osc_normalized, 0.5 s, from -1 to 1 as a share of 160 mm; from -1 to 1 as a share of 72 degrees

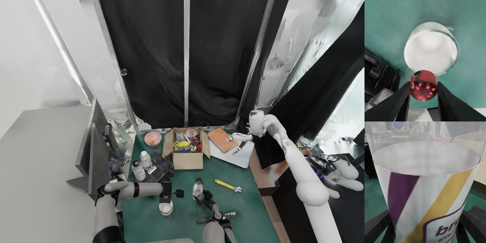R 389 -176 106, 75 66 -10, 66 -75 0, 59. L 349 36 162, 0 13 -99, -100 5 1, 31. Camera -60 -65 1280, 69 -4 -72, -8 -100 -2

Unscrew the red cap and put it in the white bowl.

[0.000, 0.000, 0.000, 0.000, 0.000, 0.000, -0.02, -0.040, -0.027, -0.086, 0.002, 0.000, -0.007, 0.56]
